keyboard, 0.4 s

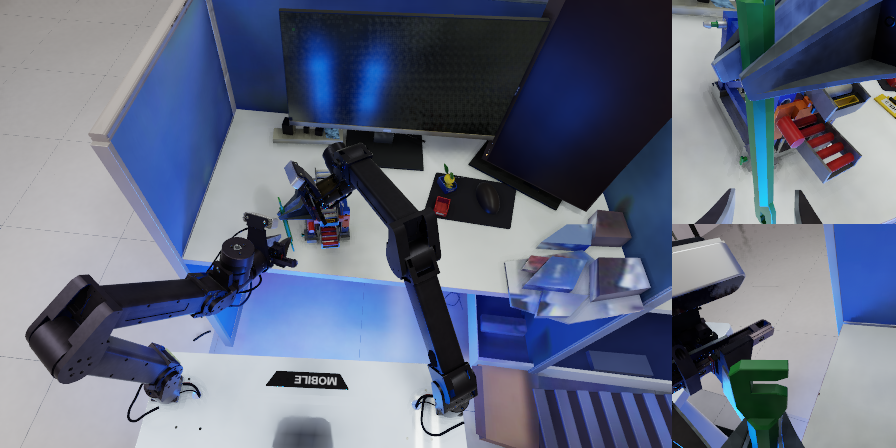R -100 760 534, -87 30 -38, -31 27 91, 10. L -106 807 497, 48 37 79, 88 -24 -42, 27. Camera 946, 2 83 56, 100 -3 0

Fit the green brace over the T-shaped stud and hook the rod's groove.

R> x10 L> x1
